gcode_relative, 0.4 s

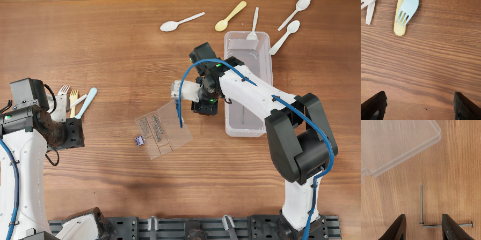R 350 -19 41, 2 26 -96, 100 -9 -1, 32. L 228 315 146, 15 2 -99, 16 -99 0, 60. Camera 33 31 901, 30 0 -95, -2 -100 -1

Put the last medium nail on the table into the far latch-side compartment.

T1 G91 G1 X0.3 Y0.2 Z-14.5 A0.2 B-0.1 C-0.3 S32.1
T2 G91 G1 X0.0 Y0.0 Z0.0 A0.0 B0.0 C0.0 S60.3
